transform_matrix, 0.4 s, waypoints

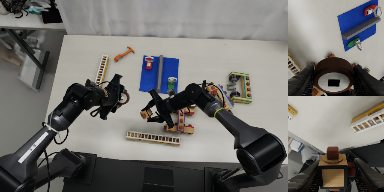R 212 32 187, -18 69 -70, -72 -58 -39, 42. L 245 142 257, 39 -35 -85, 83 -26 49, 51. Camera -38 35 950, 39 3 -92, 11 -99 2
right matrix: 0.674 -0.718 -0.176 0.212 -0.433 -0.576 0.693 0.032 -0.599 -0.391 -0.699 0.187; gripper: 0.042
left matrix: 0.394 0.833 0.388 0.245 0.899 -0.260 -0.353 0.142 -0.193 0.488 -0.851 0.257; gripper: 0.051

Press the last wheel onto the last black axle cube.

right matrix: 0.658 -0.727 -0.195 0.207 -0.433 -0.577 0.692 0.031 -0.616 -0.371 -0.695 0.185; gripper: 0.000
left matrix: 0.662 0.596 0.455 0.212 0.749 -0.499 -0.436 0.113 -0.033 0.629 -0.776 0.250; gripper: 0.010
